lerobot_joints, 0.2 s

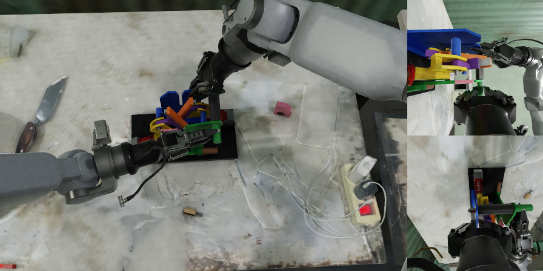R joints 40 60 -89 78 -118 21 48, 536 3 152, -2 50 -86, -100 -1 1, 6. L joints 157 49 -72 -95 -155 7 53, 436 -45 167, 25 -97 2, -2 1 100, 17. Camera 119 -7 996, 35 -2 -94, -5 -100 0
{"right_j1.pos": 40.3, "right_j2.pos": 60.3, "right_j3.pos": -89.1, "right_j4.pos": 78.3, "right_j5.pos": -117.7, "right_j6.pos": 21.1, "right_j7.pos": 47.9, "right_grip.pos": 7, "left_j1.pos": 157.2, "left_j2.pos": 49.3, "left_j3.pos": -72.3, "left_j4.pos": -94.7, "left_j5.pos": -155.0, "left_j6.pos": 7.4, "left_j7.pos": 53.3, "left_grip.pos": 19}

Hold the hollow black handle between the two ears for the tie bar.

{"right_j1.pos": 40.3, "right_j2.pos": 60.3, "right_j3.pos": -89.1, "right_j4.pos": 78.5, "right_j5.pos": -117.6, "right_j6.pos": 21.2, "right_j7.pos": 47.8, "right_grip.pos": 23, "left_j1.pos": 157.2, "left_j2.pos": 49.3, "left_j3.pos": -72.3, "left_j4.pos": -94.6, "left_j5.pos": -155.0, "left_j6.pos": 7.4, "left_j7.pos": 53.3, "left_grip.pos": 35}
